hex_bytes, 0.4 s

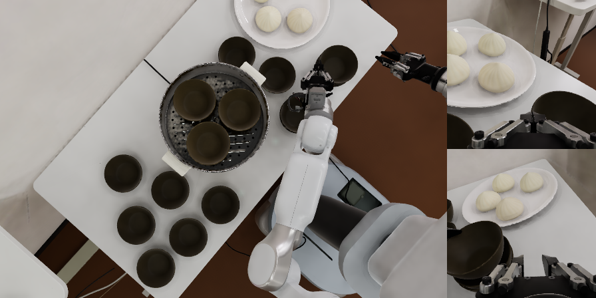R 480 1081 348, -62 57 54, 75 25 61, 27. L 296 1096 332, 22 55 81, 97 -24 -10, 3. Camera 1201, 0 100 6, 100 0 0

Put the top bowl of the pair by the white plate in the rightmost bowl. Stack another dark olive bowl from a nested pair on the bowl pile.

800800800800800800B0C7927E38557FC8037FFFFF
